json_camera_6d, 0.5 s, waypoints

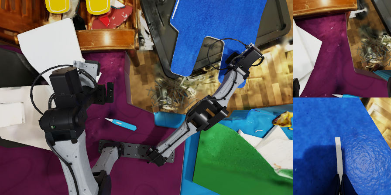R 478 -199 918, 42 -39 82, 76 65 -8, 4. L -171 -47 612, 9 -41 91, 99 10 -5, 98. Camera 916, -5 -7 -100
{"right": {"position": [0.478, -0.199, 0.918], "rotation": [0.501, -0.655, -0.566, 0.758, 0.647, -0.078], "gripper": 0.004}, "left": {"position": [-0.171, -0.047, 0.612], "rotation": [0.073, -0.906, -0.418, 0.994, 0.102, -0.048], "gripper": 0.098}}

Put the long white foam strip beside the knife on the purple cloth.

{"right": {"position": [0.461, -0.192, 0.875], "rotation": [0.482, -0.686, -0.546, 0.784, 0.615, -0.080], "gripper": 0.000}, "left": {"position": [-0.171, -0.047, 0.612], "rotation": [0.073, -0.906, -0.418, 0.994, 0.102, -0.048], "gripper": 0.098}}
